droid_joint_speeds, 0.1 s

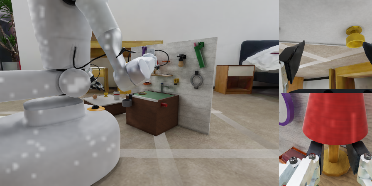R joints -39 72 -6 95 26 -19 -1, 622 66 413, 78 60 -17, 60 -80 0, 26. L joints -3 -5 83 -82 82 1 1, 434 600 194, 64 8 -76, -13 99 0, 79. Camera -212 -768 448, 62 76 -18, 77 -63 0

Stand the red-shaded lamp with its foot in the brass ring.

[0.03, -0.05, -0.05, 0.01, 0.10, 0.01, 0.04, 1.00, 0.00, 0.00, 0.00, 0.00, 0.00, 0.00, 0.00, 0.18]
